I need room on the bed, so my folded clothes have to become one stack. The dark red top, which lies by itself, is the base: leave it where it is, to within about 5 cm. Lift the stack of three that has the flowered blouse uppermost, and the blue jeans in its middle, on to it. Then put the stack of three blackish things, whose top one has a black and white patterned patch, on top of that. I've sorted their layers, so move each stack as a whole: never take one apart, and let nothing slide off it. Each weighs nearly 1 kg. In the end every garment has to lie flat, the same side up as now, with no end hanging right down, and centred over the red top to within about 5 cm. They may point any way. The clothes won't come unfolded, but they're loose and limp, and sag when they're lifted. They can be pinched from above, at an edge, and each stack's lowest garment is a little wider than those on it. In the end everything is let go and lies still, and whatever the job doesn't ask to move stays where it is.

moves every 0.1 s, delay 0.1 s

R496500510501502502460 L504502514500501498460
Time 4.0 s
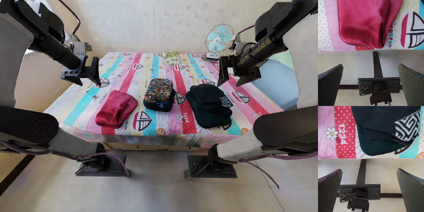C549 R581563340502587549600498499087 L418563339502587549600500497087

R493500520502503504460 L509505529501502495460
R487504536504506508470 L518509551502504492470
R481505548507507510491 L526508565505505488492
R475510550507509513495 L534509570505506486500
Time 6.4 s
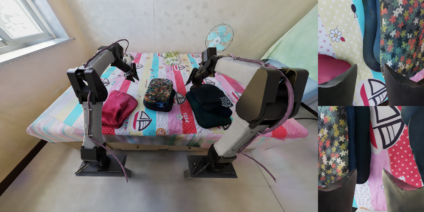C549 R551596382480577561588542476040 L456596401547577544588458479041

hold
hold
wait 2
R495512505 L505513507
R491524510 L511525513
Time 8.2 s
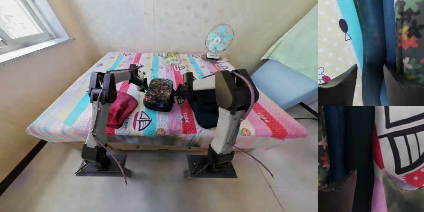C549 R535631391478575562587544478040 L472630410549574545587457475041

R505504498499502497500 L497514492496499502500
R505504498499502498500 L497514492496499502500
R505504498 L497512494497499502500
R504503498 L498508496498499502500
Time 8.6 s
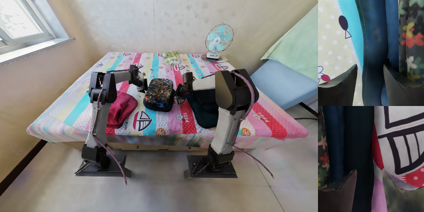C549 R535631391479575562587543477040 L472631409549575544587457476041

R504503499 L498508496
R504503499 L498508496
R504503499 L498507496
R502502498 L498507496
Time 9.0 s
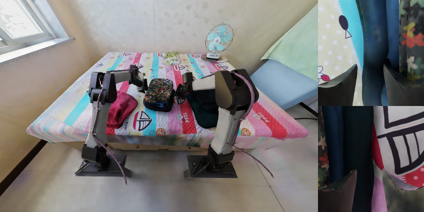C549 R535631391479576562587543477040 L472631409549575544587457477041

R501502498 L498507496
R501502498 L498507496
R501501499 L498507496
L498507496
L498507496
L498507496
R499502499500500499460 L500507496498500502460
R498503500500500499460 L501507495498500502460
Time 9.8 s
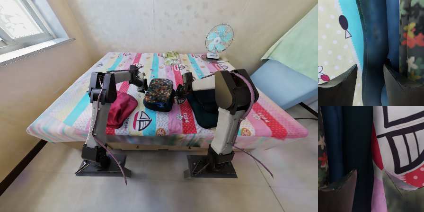C549 R534631391479575562587543477030 L472631409549575544587456477034

R503505500499501498480 L498509496498500504474
R505505501499502498492 L502513494497501503489
R505505501499502498492 L501512494498501503490
R505505501499502498492 L501512494498501503490
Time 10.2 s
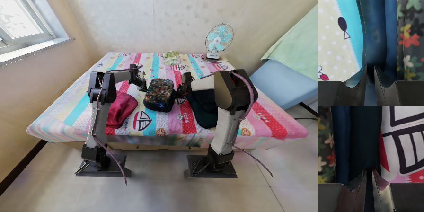C549 R533631391478575562587544478009 L472630409549575545587457477011

R505501501 L502507494497501503490
R505496501 L502501494497501503490
R504486502 L503491494498501502490
R503476503 L504482495
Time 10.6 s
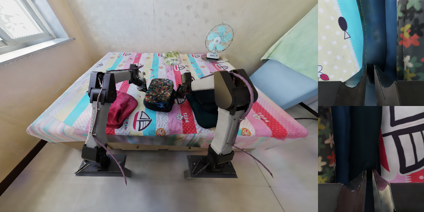C549 R533631391479576562588543478009 L472630409548575545588458478011

R502468504 L503474496
R502460507504501500492 L502465499
R501461510506501501492 L502466504503501499491
R500463512508502502492 L502467509505501497491
